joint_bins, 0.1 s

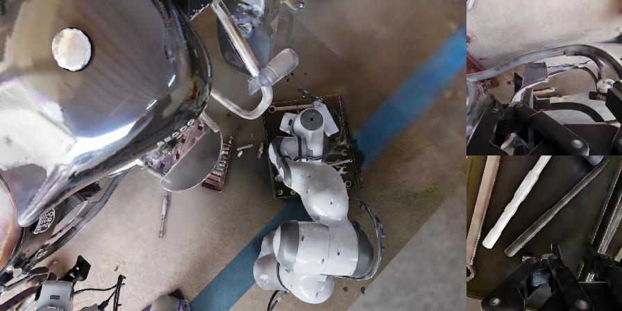R joints -17 5 -22 -147 -11 153 -115, 349 -558 61, -5 -11 -99, -100 9 4, 34. L joints 4 -62 8 -160 3 126 6, 348 323 367, 47 1 -88, -2 100 0, 89. Camera 314 -201 1399, 8 -6 -100, -50 -87 1

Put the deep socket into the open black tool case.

130 125 130 124 125 130 120 98 128 128 128 128 128 128 128 254
